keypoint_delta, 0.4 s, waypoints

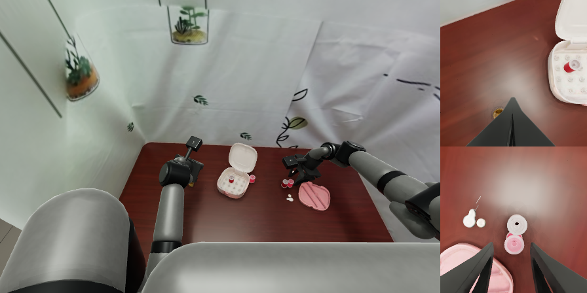R 289 653 447, -37 92 -10, -22 2 98, 40. L -90 592 454, 31 76 57, 88 -1 -47, 0. Base. Camera 697, 0 72 69, 100 0 0

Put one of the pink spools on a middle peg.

R500511500502501495500501504 L500500500
